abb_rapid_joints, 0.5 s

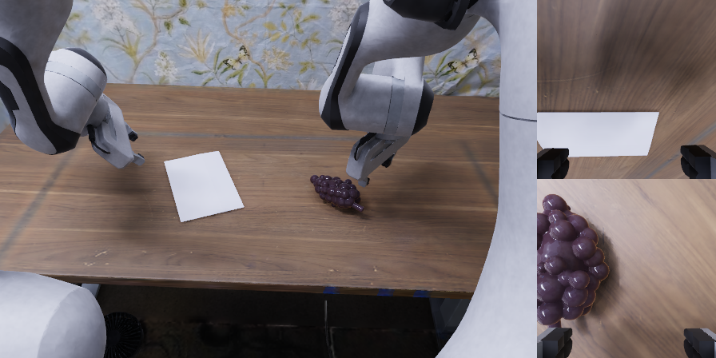R joints 26 27 -23 -128 19 151 -14, 537 -239 79, -1 -2 -100, 74 -67 0, 78. L joints -3 26 14 -123 -69 135 -2, 568 288 103, 25 -54 -80, 92 39 2, 77. Camera -150 -2 641, 76 0 -65, 1 -100 2
T_ROB_R: MoveAbsJ [25.9,26.6,-22.8,-128.2,18.7,150.9,-14.3], vmax, fine, tool0;
T_ROB_R: g_MoveTo 78.0;
T_ROB_L: MoveAbsJ [-2.7,26.3,13.7,-122.6,-68.9,135.2,-2.1], vmax, fine, tool0;
T_ROB_L: g_MoveTo 77.3;

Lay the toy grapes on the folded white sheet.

T_ROB_R: MoveAbsJ [32.7,18.3,-23.3,-134.3,15.2,150.4,-5.9], vmax, fine, tool0;
T_ROB_L: MoveAbsJ [2.4,21.7,18.3,-121.7,-60.8,125.8,-4.0], vmax, fine, tool0;
T_ROB_L: g_MoveTo 77.6;
